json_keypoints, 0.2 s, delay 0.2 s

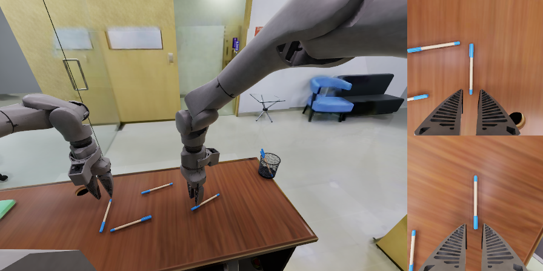R 188 55 55, -1 1 -100, -83 -55 0, 34. L 202 410 62, 1 0 -100, -22 98 0, 35. Base. Camera -237 23 589, 86 0 -50, 0 -100 0
{"right": {"points": [189.1, 54.1, 175.2, 210.8, 70.1, 55.2, 166.0, 40.3, 55.2]}, "left": {"points": [201.3, 409.6, 181.8, 195.8, 436.7, 61.9, 208.0, 382.9, 61.8]}, "base": [0.0, 0.0, 0.000]}

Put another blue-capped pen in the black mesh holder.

{"right": {"points": [190.7, 52.0, 169.3, 210.2, 65.9, 49.3, 170.4, 39.4, 49.3]}, "left": {"points": [201.2, 409.6, 181.9, 195.7, 436.9, 61.9, 208.1, 382.8, 61.9]}, "base": [-0.1, 0.0, -0.001]}
